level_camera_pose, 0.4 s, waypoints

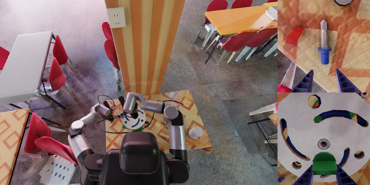R -59 1011 346, -2 100 2, -44 -2 90, 34. L -312 1246 365, 5 100 1, 89 -4 -46, 37. Camera 1314, -2 88 48, 100 2 0
R485753336498600502456498590034 L422811341505600501589496454037

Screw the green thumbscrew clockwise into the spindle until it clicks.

R485754336498600500454499589000 L422811341505600501589496454038
